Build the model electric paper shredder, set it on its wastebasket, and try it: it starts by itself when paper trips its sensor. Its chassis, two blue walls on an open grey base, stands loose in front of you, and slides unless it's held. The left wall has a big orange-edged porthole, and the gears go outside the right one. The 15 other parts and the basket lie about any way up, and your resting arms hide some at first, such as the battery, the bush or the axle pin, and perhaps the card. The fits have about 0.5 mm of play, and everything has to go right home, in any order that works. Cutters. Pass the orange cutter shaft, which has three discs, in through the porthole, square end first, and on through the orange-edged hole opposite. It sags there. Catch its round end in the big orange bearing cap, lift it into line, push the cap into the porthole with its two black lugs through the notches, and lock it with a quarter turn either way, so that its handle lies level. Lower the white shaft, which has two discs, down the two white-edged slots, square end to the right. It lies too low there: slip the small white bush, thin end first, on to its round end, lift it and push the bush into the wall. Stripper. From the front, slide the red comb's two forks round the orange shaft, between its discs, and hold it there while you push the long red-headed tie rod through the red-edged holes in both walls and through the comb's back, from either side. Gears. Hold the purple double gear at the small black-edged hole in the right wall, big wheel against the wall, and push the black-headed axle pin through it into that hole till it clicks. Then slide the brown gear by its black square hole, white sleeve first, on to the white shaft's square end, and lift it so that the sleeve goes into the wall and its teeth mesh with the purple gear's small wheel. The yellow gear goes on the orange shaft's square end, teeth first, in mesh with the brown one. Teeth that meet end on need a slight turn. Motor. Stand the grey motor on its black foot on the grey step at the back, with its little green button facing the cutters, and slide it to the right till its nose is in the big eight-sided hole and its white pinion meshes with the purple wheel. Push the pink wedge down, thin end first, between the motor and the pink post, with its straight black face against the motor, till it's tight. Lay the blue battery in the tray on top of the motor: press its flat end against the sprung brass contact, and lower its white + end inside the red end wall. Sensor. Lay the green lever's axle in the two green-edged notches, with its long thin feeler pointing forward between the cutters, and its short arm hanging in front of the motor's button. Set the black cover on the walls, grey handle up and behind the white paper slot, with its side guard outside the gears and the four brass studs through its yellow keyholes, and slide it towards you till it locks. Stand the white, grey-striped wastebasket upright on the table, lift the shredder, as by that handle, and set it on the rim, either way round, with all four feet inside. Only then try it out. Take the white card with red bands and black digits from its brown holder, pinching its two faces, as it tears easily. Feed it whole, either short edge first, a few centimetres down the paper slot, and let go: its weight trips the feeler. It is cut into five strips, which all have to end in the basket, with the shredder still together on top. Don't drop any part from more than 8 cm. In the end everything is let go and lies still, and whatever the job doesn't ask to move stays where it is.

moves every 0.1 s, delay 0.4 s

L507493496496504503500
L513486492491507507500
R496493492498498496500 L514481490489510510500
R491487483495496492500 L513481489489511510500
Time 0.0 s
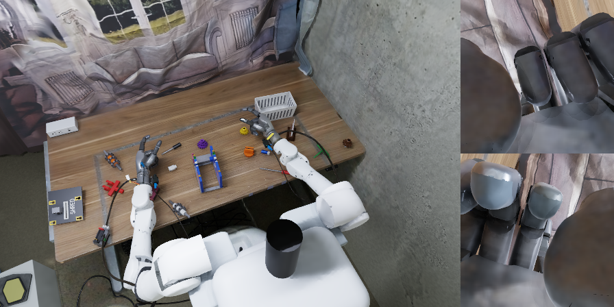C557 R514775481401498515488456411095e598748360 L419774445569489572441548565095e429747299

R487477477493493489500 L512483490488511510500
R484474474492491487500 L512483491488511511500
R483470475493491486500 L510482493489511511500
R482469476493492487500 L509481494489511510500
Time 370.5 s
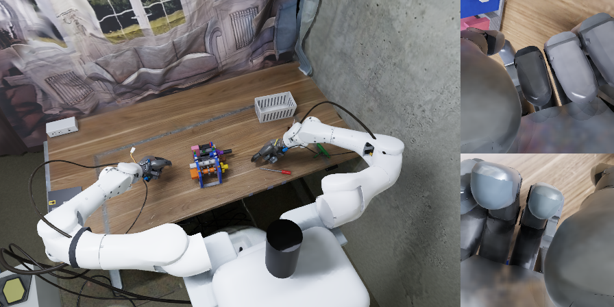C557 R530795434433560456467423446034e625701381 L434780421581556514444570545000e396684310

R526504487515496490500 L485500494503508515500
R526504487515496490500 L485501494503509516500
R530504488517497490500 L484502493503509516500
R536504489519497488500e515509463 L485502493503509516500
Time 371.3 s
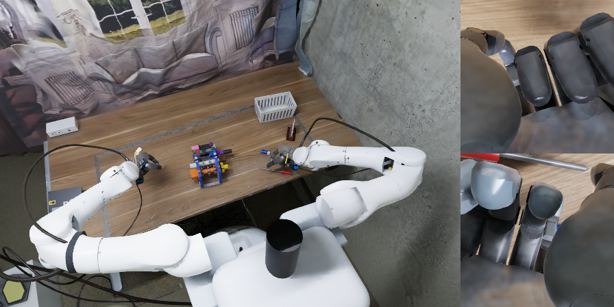C557 R548797431454587483457461418034e635699366 L422780417548588503435533568000e395680305

R553505482519497488500e518499452 L490503494502506510500
R541504484512498491500e514502459 L488504493502507511500e500493499
R528505486505500494500e509504470 L485505493502509514500e500492500
R512505491 L483504493502510516500
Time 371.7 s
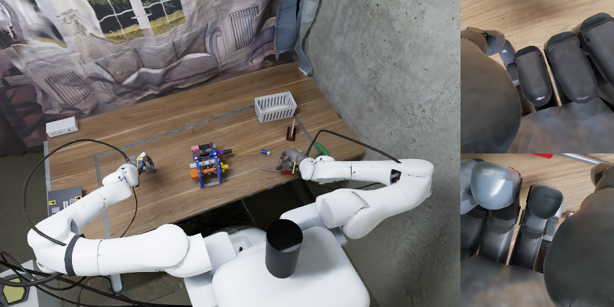C557 R559798429465594501457485411034e639700356 L417781415529596502439517578000e395680303

R500501497 L482504494503510516500
L484506492502511515500
Re501512486 L483507490502511514500
Re502515483 L481507491502511514500
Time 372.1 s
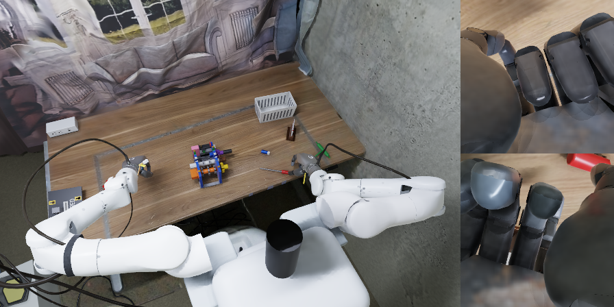C557 R570799426473596511457499410034e643701345 L412782413511599503448503585000e395679302

R499502498 L479508490502510515500e500492502
L480508491501510515500e500491503
L480506491501512516500
Re500512485 L479505492501512515500
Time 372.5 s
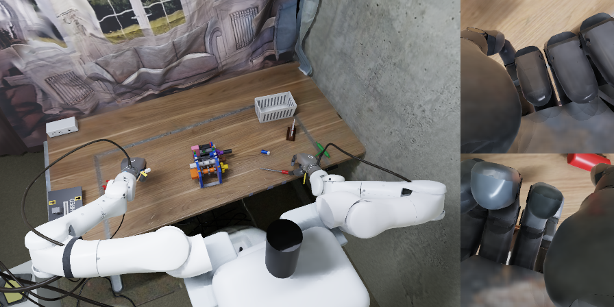C557 R570799425473596511457498410034e643703343 L406784410490599507465490593000e395678300

Re500513483 L479508490501511514500
R500501498 L478508491501512514500
L478508490500512515500
R501499501 L476508489500512515500e500506492
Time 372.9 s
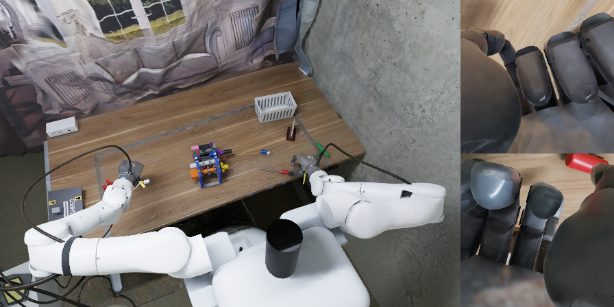C557 R570798426473596511458499409034e643705341 L398787407468594513486482597000e395676300

L477508490500512514500e500508489
Re499508489 L475509488500510512500
Re499509489 L478508490500509511500
L482507491500507509500
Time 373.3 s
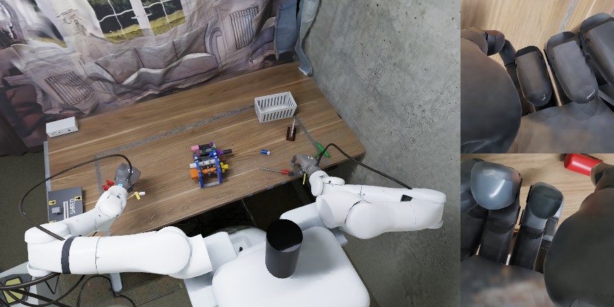C557 R569798426473595511458499409034e643708338 L392789405454586521507480598000e395676299

L486506493499506507500e500506493
L488505494499505505500e500507491
L487503495500503504500
L489503495500503504500
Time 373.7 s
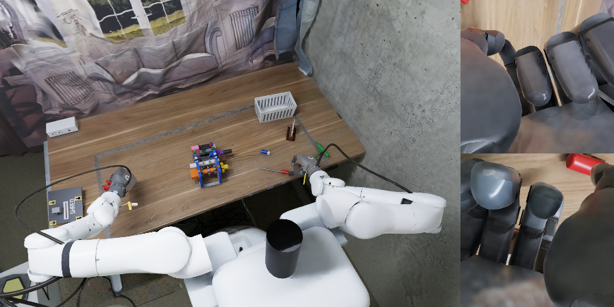C557 R570799425473596511457498410034e643709336 L385791401444578530525482595000e395678297

Re499506492 L491503496500503504500
Re499506492 L491503495499503504500
L492503495499503503500e500505494
L494502497e500505494
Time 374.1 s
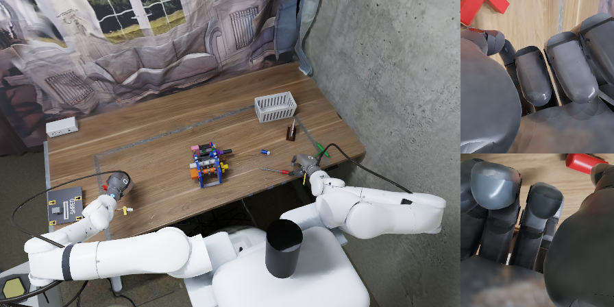C557 R570799425473596511457498410034e643710336 L381792400442575532531484594000e395680296

L495501499
L498501499
hold
hold
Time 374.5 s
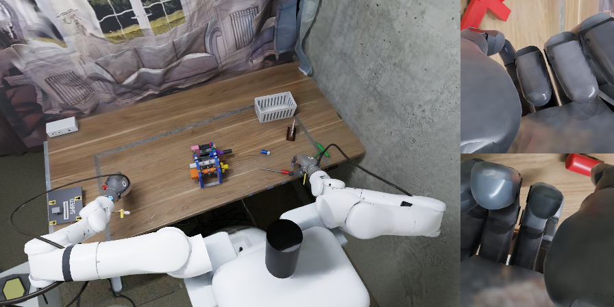C557 R570799425473596511457498410034e642711334 L379793399440573534536486592000e395680295

L498499500
hold
hold
L494500498500503502500
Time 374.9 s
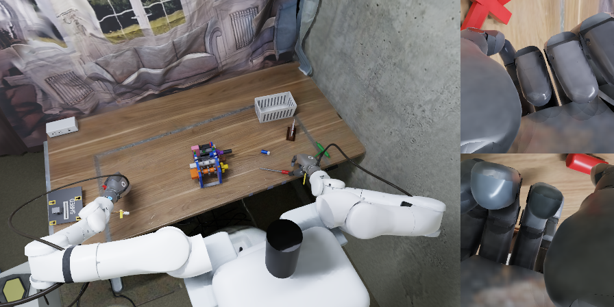C557 R570799425473596511457498410034e642711334 L379793399440573534535486592000e396681295

L491501496500505504500
L489503495500504505500
L491504495499503504500
L493504495499503503500
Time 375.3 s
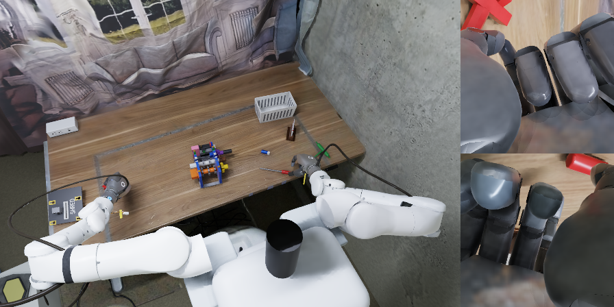C557 R570799425473596511457498410034e642711334 L379793399440572535537486592000e396681295

R499500500 L493504495499503503500
L493504495499503503500
L494504495499503502500e500504496
Re500503495 L497503497e500504496
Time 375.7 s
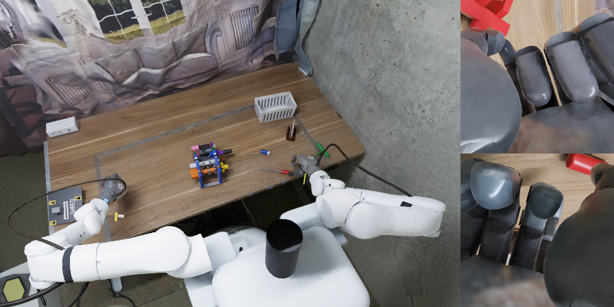C557 R570799425473596511457498410034e642711334 L375793398438569539543488590000e396681295

Re500503495 L498502498
L500501498
hold
hold
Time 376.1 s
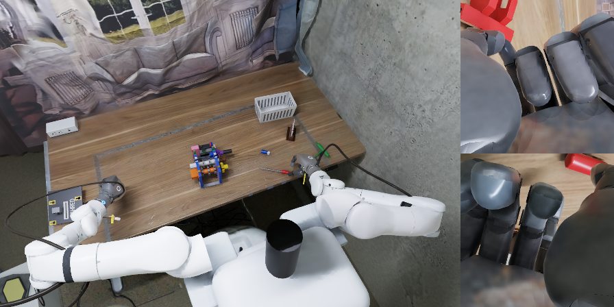C557 R570798426473596511458499409034e642712334 L373794396438567540546490588000e396682295

hold
hold
hold
hold
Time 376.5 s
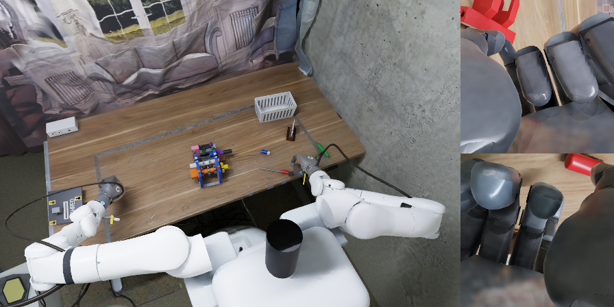C557 R569799425473596511457498410034e642712333 L372794396438567540546490588000e396682294

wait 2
L505508503500499500538
L511515507500499500538
L517522509499499500525
L517522508
L516519506
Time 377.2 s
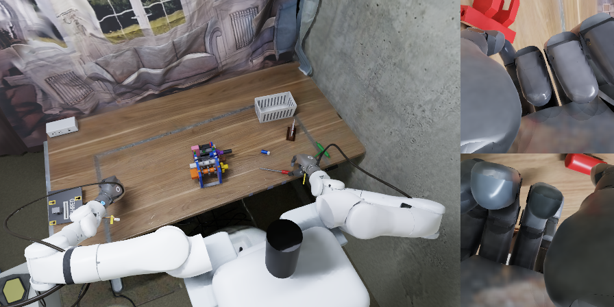C557 R569799425473596511457498410034e642712333 L372795396437567540545490589012e396683296

L509516506
L502514506500499500500
L499511506
L500509504
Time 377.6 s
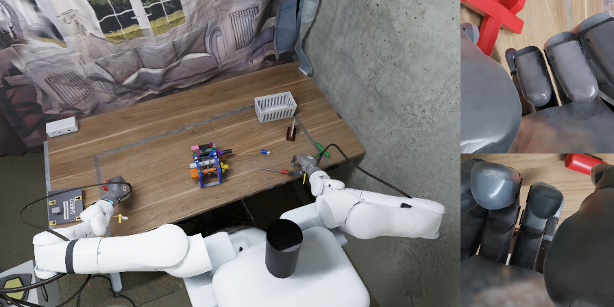C557 R570799425473596511457498410034e642712333 L378802400437567539544490589035e395685302

L498507504
L496505504
L495505505
L495505504
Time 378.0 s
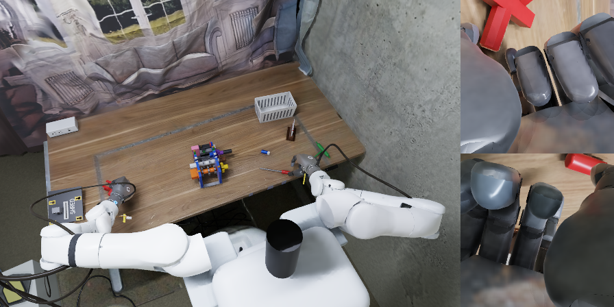C557 R570799425473596511457498410034e642712333 L378806401436567538543490590035e396688306

L500500500
L500500500
hold
hold
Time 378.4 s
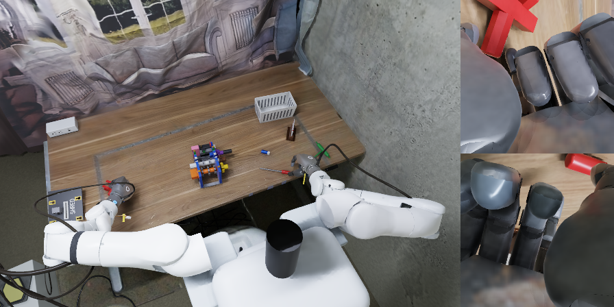C557 R570799425473596511457498410034e642712333 L377807402437567538543490590035e396690308

hold
L500500500500500500463
L500500500500500500463
L500500500500500500488
